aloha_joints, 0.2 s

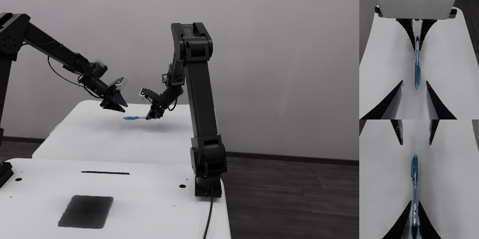R joints 17 128 77 -25 -40 -69, 380 -67 59, -4 68 -73, 100 3 -2, 10. L joints -20 121 78 -25 40 61, 381 35 103, 1 -70 -71, -100 -2 1, 41. Camera -365 -250 572, 82 5 -57, 6 -100 0
[-0.355, 2.120, 1.362, -0.429, 0.696, 1.060, 0.47, 0.303, 2.227, 1.349, -0.441, -0.706, -1.208, 0.11]

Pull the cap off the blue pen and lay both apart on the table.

[-0.358, 2.120, 1.362, -0.436, 0.701, 1.062, 0.45, 0.303, 2.218, 1.345, -0.442, -0.738, -1.212, 0.00]
